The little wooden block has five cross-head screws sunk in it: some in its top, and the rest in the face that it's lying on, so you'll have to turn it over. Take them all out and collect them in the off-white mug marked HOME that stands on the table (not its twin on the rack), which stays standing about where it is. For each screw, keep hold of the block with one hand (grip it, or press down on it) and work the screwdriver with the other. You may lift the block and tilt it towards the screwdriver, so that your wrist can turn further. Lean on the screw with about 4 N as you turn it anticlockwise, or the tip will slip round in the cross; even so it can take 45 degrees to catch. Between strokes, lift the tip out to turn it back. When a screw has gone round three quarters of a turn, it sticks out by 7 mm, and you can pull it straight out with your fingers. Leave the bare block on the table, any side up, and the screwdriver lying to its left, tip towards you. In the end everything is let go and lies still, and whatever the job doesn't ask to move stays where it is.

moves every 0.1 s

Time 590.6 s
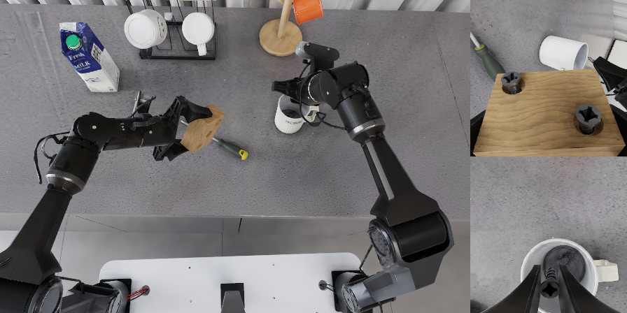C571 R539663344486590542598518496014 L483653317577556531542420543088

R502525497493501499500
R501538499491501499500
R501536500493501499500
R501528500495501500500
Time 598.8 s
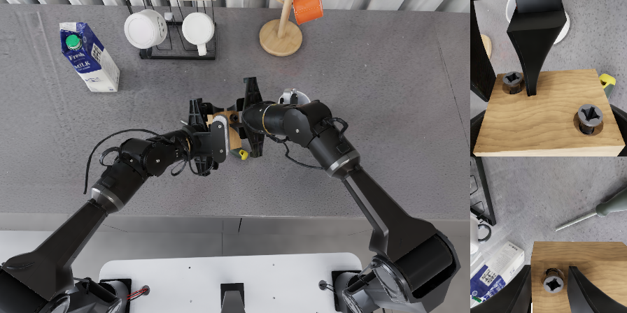C571 R501658327445573541511555417028 L492663320554567551510556417088

R500502500499500500495 L495486512509497500490
R500501500500500500492 L496486512509497499490
R500500499500500500492 L496485512509497499490
R501501499499500500492 L496485512509497499490
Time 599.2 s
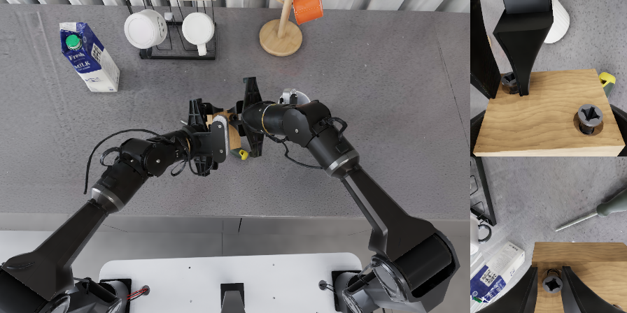C571 R500658327445573541511555417018 L491664320553567552510555417088

R501501499499500500492 L496485512509497499490
R501500499500500500493 L497485512509498499490
R500500499500499500494 L497485511509498499490
R500500499500499500495 L497485511509498499490
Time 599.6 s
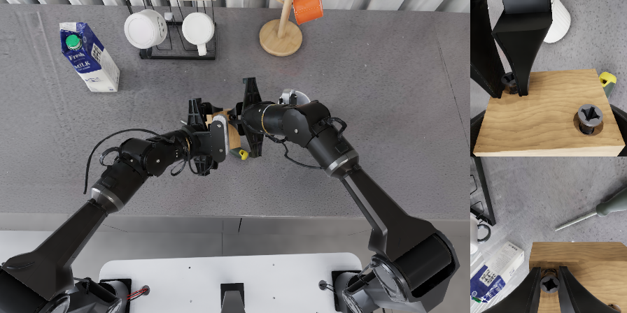C571 R500658327445573540511554417014 L491664320553567552510555417088

R501500499500499499495 L497485511509497499490
R500500498500499500506 L497486511509497499490
L497486511509498499490
L497485511509498499490
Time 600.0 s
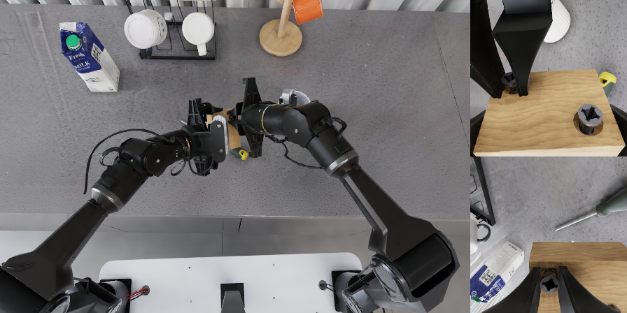C571 R500658327445573540511555417014 L491664320553567552510555417088

L497485511509498499490
L497485511509497499490
L497485511509497499490
L497485511509498499490
L497485511509498499490
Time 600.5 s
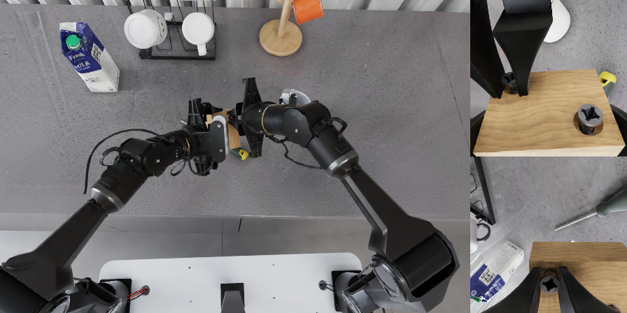C571 R500658327444573540511555417014 L491664320553567552510555417088

L497485511509498499490
L497485511509498499490
L497485511509498499490
L497485512509497499490
L497485512509497499490
R502498499 L497485512509497499490
R503496498 L498485511509498499490
R504494496 L497484511509498499490
R506492494 L497484512509498499490
R509488492 L497485512509498499490
R511484490 L496485512509497499490
R512481488 L495486513509497500490
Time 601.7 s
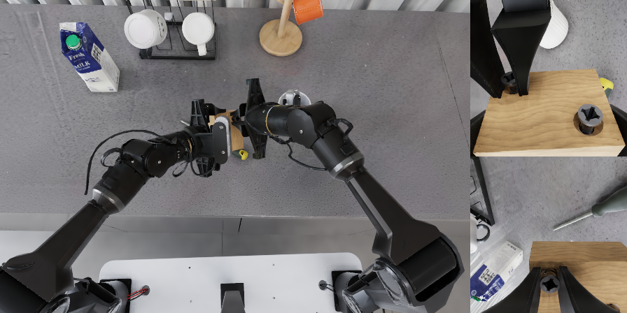C571 R502657325445573540511554417014 L493663319555566551510556417088

R513478488 L493487514509497500490
R514477487500500499500 L491490516509496501490
R514477487 L488493517508495501490
R512477488 L486495519508494501490
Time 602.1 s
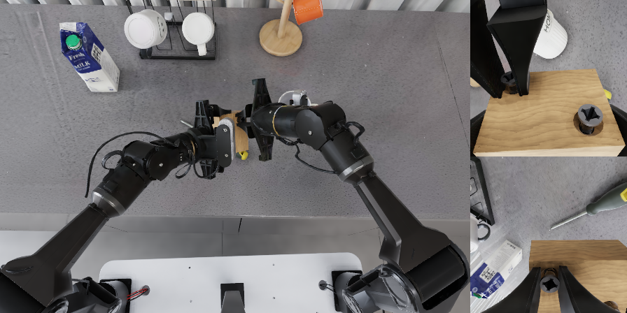C571 R505654323445574539512553416014 L496660317557565550508557418088

R511477489 L483497521507494502490
R509479491 L482498522507493502490
R508482493 L482499523507493502490
R505491499 L488495517508495501490
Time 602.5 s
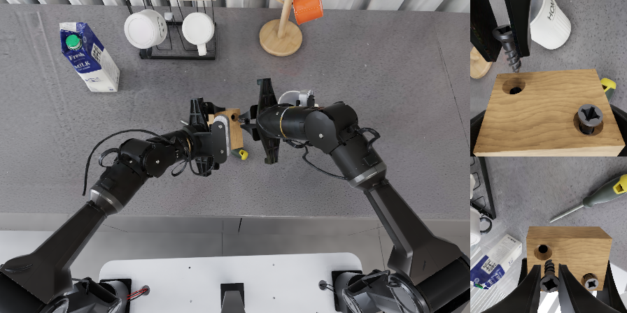C571 R507649320444574539513554417014 L492662319555566552510556418088

R504496503 L492493515508496501490
R503496503 L493492514508496500490
R503496503 L493491515508496500490
R503496504 L493491515508496500490
R503496504 L494491514508496500490
R503496503 L494491514508496500490
R503496503 L494491514508496500490
R503496503 L493491515508496500490
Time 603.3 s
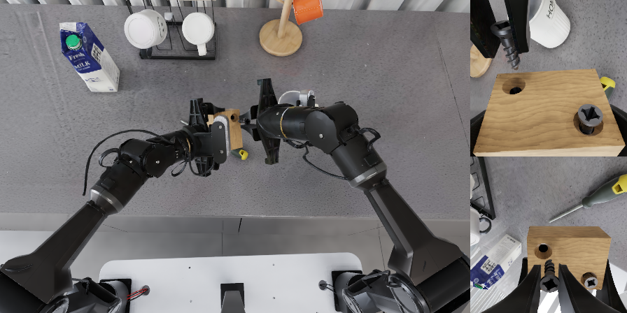C571 R507649320444574539513553416014 L492662319554566552510556418088

R503496503 L493491515508496500490
R503496503 L493491515508496500490
R507497506503498497500 L494491514508496500490
R511499508506495493500 L494491514508496500490
R521505516512486482500 L494491514508496500490
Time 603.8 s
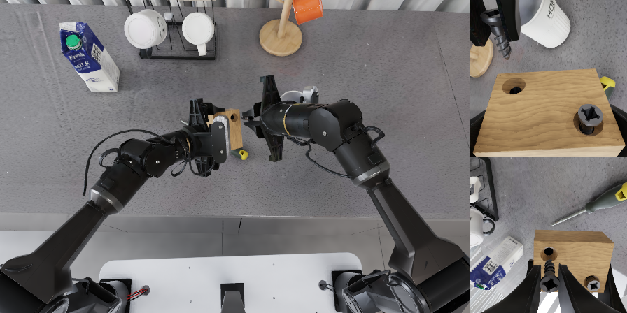C571 R509648322446574540517556419014 L492662319554566552510556418088

R528511522517479473500 L494491515508496500490
R538519531520469463500 L494491515508496500490
R545526536521463456500 L494490514508496500490
R550528537519460453500 L494490514508496500490
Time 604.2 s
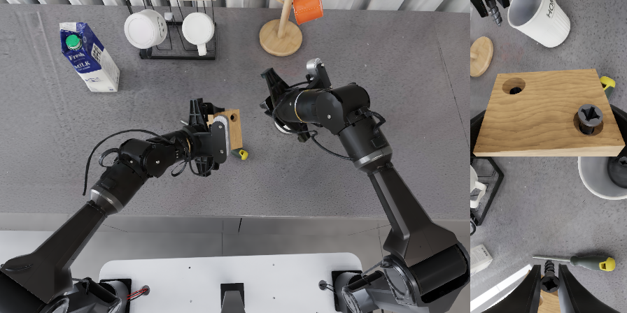C571 R521652331461582542561558446014 L492662319554566552510556418088

R552527535516460453500 L494490514508497500490
R545522528511465460500 L494490514508497500490
R538518522507471466500 L494490514509497500490
R528513515504479476500 L494490514508497500490
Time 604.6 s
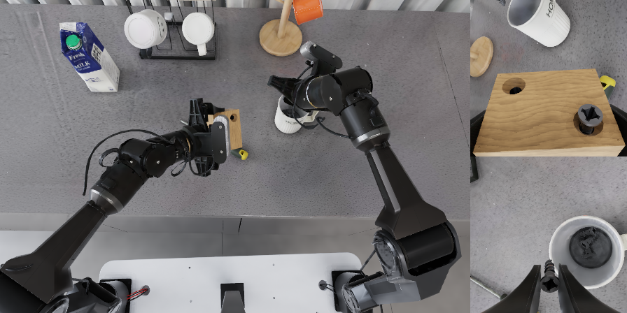C571 R534659340478588542593531482014 L492662319554566552509556418088

R521509510502485482500 L494490514508496500490
R515506507501490488500 L495490514508496499490
R511505504500493491500 L495490514508496499490
R508504503500496494500 L494490514508496500490
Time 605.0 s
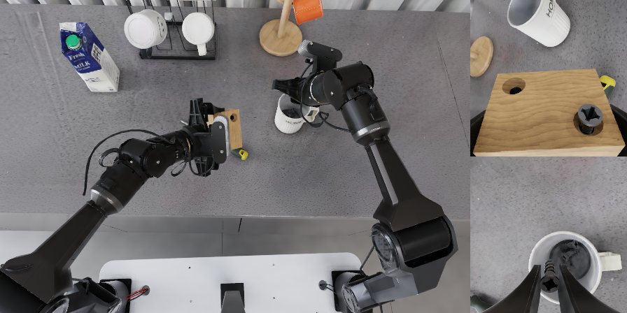C571 R538660342483589542598521494014 L492662319554566552509556418088

R506504501500498496500 L494490514508496500490
R504503501500499497500 L494490514508496499490
R504503501 L494490514508497499490
R504503501 L494490514508497500490
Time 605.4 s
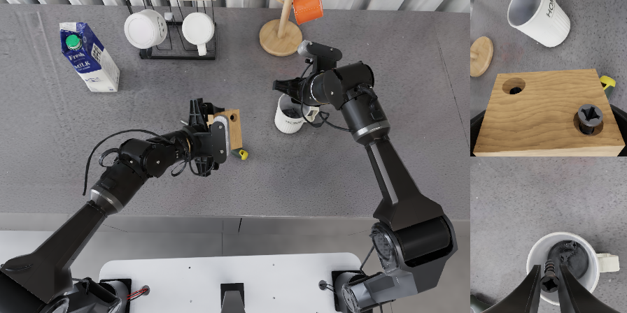C571 R538660342483589542598521495014 L492662319554566552509556418088

R504503501 L495490514508497500490
R504503501 L495490514508496500490
R503502501 L494490514508496500490
R502502500 L494490514508496500490
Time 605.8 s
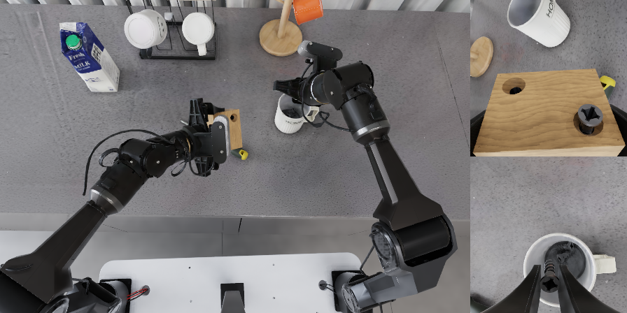C571 R539660343485589542598519495014 L492662319554566552509556418088

R501502500 L494490514508496500490
L494490514508496499490
L494490514508496499490
L494490514508497500490
L494490514508497500490
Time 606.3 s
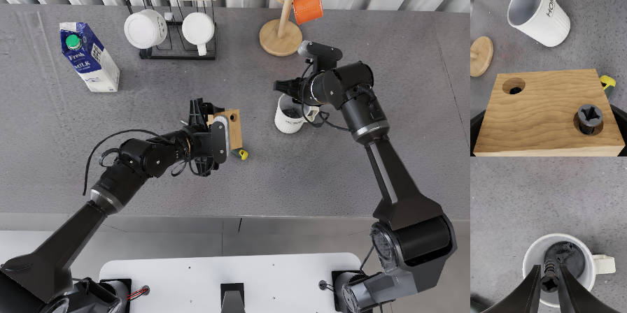C571 R539661343485589542598519495014 L492662319554566552509556418088

R501507501499500499500 L494490514508497500490
R500512502498500499500 L495490514508496499490
R499525505496500498500 L495490513508496499490
R499536508495500498500 L496491512507497499490
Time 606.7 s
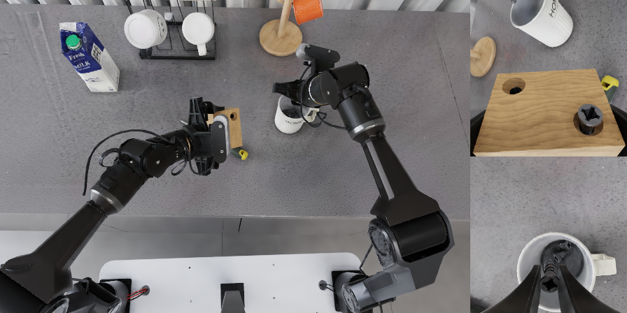C571 R539665343486591539598517495014 L492662320554566553510557419088

R498538509496500499500 L495492511507497500490
R497534509 L495492511506497500490
R498523507499500500500 L496492510506497500490
R498515506 L496492510506497500490
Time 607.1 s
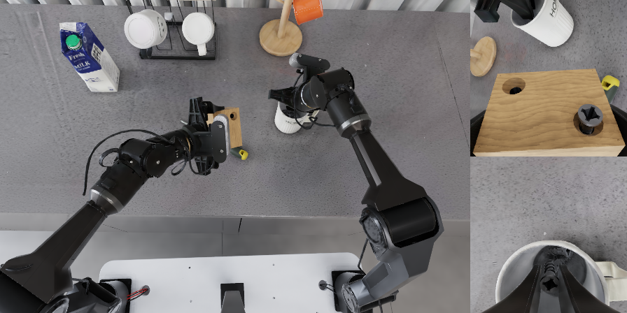C571 R539676345488593535599515494014 L492662320554566553510558419088

R499509504 L496492510506497500490
R499506503 L495492511506497499490
R499503501501500500514 L495492511506497499490
R499501501501500500507 L496492510506497500490
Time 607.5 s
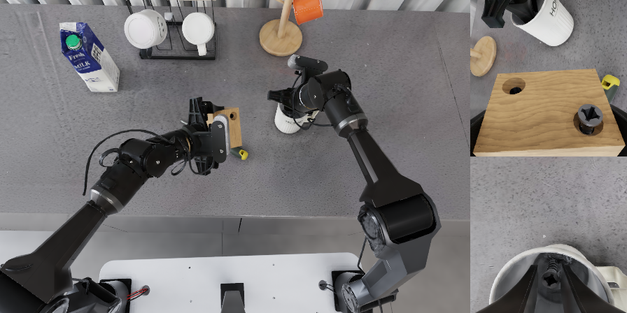C571 R539679346488593535599515494021 L492662320554566553510558419088

L497492510506498500490
L496492510506497499490
L496492511506497499490
L496492510506498499490
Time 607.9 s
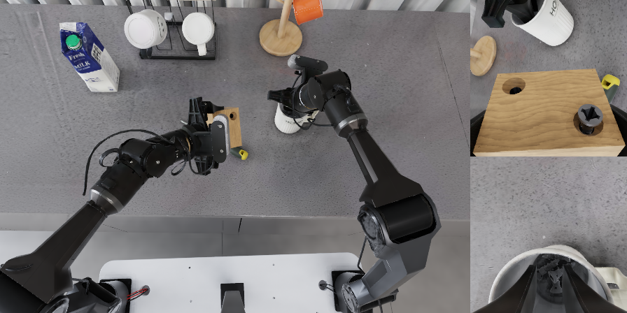C571 R539679346488593536599515494021 L492662320554566553510558419088

L496492510506498499490
L496492510506497500490
L496492510506497500490
L496492510506497499490
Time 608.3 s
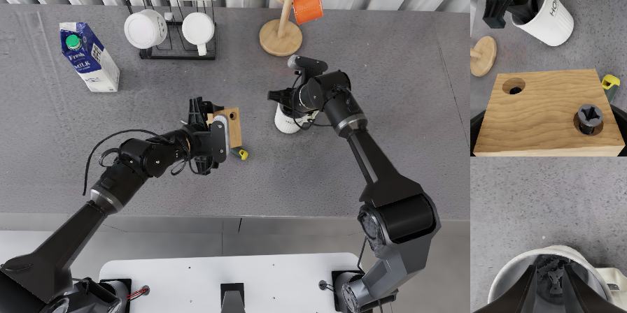C571 R539679346488593536599515494021 L492662320554566553510558419088

L496492510506497499490
L496492510506497499490
L496492510506497499490
L496492510506497499490
L496492510506497499490
L496492510506497499490
L496492510506497499490
L497493508505498500490
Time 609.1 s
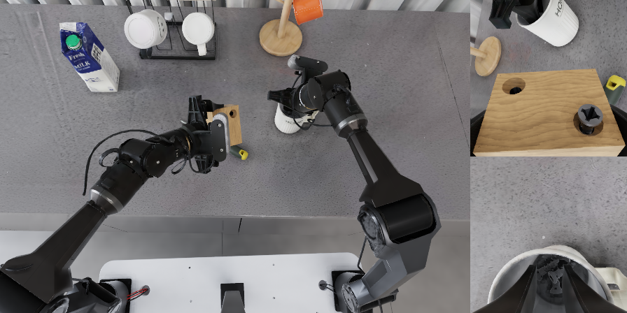C571 R539679346488593536599515494021 L492661321554564555511560421088

L497495506504498500490
L497497503
L498497502
L498498502
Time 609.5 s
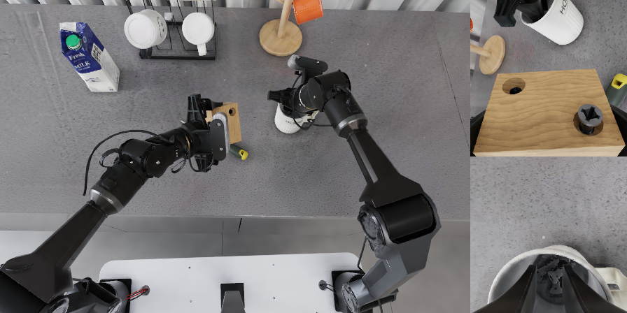C571 R539679346488593536599515494021 L491661322553563557512561422088

L499497502
L499497502
L499497501
L499497501
L498497502
L498497502
L498497501
L499497501
R500493498500501501500 L499497501
R500486496 L499497501
R496468488501503504500 L499497502
R493454481501506507500 L499497502
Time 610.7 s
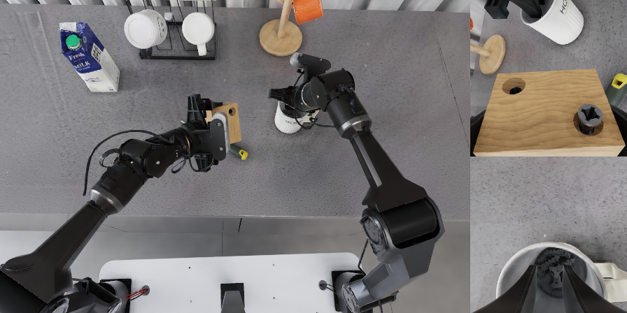C571 R539673345487592537598517492021 L491661322553563557512561422088

R475449470501515518500 L499497501
R457451461499524528500 L499497501
R441463453494532538505 L499497502
R435474450489536544505 L498497502
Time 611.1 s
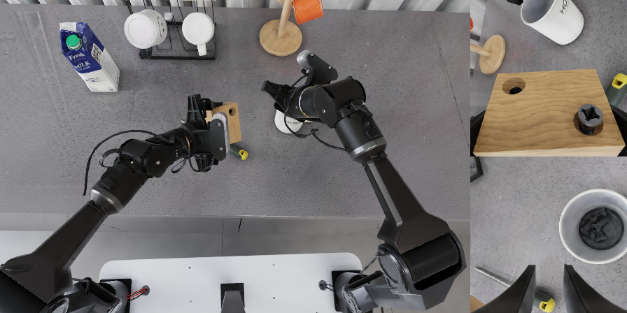C571 R526657332473586543584543467024 L491661322553563557512561422088

R436482450485537547500 L498497502
R438484451482537548500 L499497501
R447491460481531542500 L499496501
R454497470482525535500 L499497501
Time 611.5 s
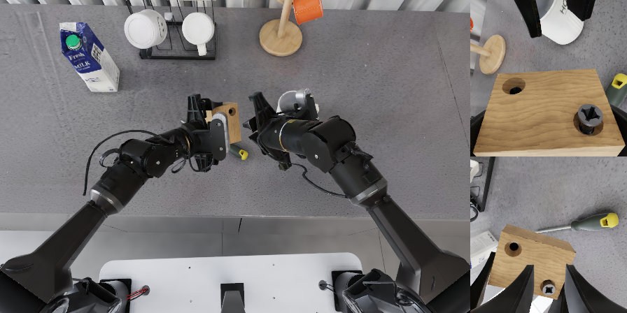C571 R509651315452576543537563432026 L491661322553563557512561422088

R464504484486517525500 L499497502
R472507494490512517500 L499497502
R480507500494507511500 L499496502
R485507502496505507500 L499497501
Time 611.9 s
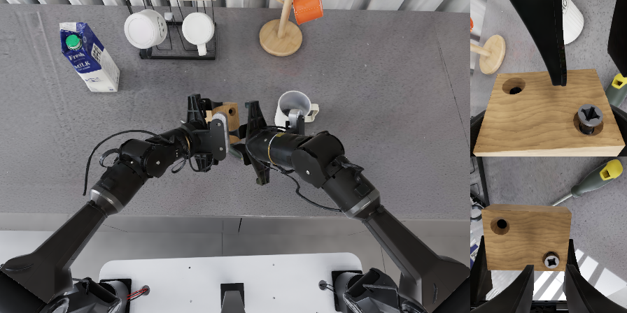C571 R502652311445572543516560421026 L491661322553563557512561422088

R489506503497502505500 L499497501
R491505503498501503500 L498497502
R493505504 L498497502
R494505505 L499497502
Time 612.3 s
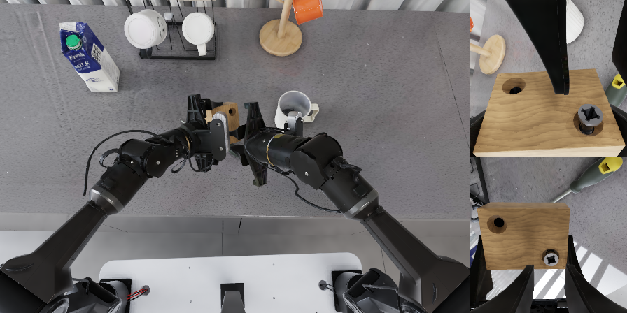C571 R501652310444571543514559420026 L491661322553563557512561422088

R494505505 L499497501
R494505505 L499497501
R494505505 L499497501
R494505505 L499497502
R494505505 L498497502
R495505504 L498496502
R496505503 L499497501
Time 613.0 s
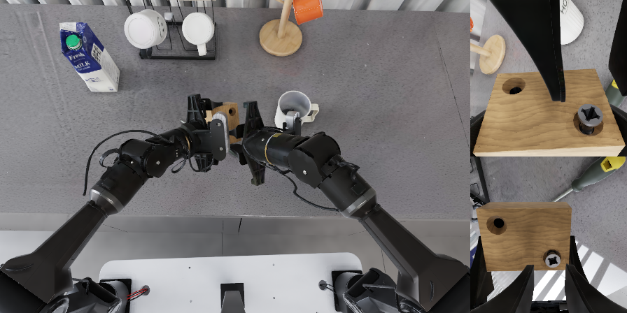C571 R500653311444571543513558420026 L491661322553563557512561422088

R498503502 L499497501
R498502501 L499497501
R498502501 L499497501
R498502501 L499497502
R499502501 L499497501
R499502501 L499497501
R499502501 L499497501
R499502501 L499497501
R499502501 L499497501
R499501501 L499497501
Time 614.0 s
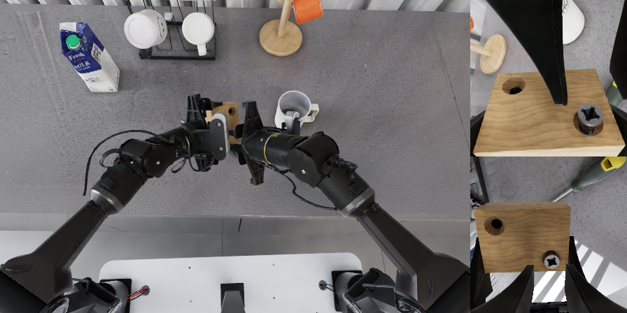C571 R500653311443571542513558420026 L491661322553563557512561422088

L499497501
L499497501
L500498500
L500498500
L500497500
R497503503501500500500 L500498500
R494506506502501500500 L500498500
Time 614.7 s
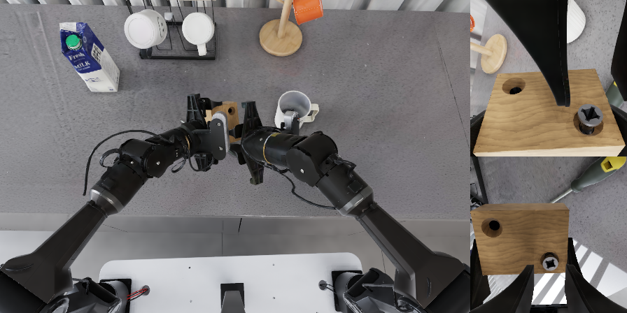C571 R499654312443571542513558420026 L491661323552563558512562422088

R491511509503502500500 L500498500
R489515510504502500500 L500498500
R492515509503502500500 L500498500
R494513507502502500500 L499498500
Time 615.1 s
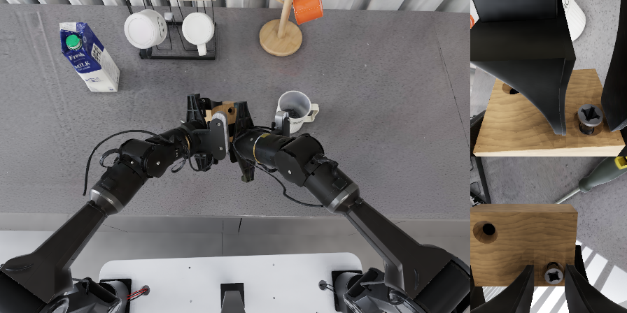C571 R495658314443569545512561422026 L491661323552563558512562422088

R497509505 L500498500
R498506503502502500500
R500504502501501500495
R501503501501501499495
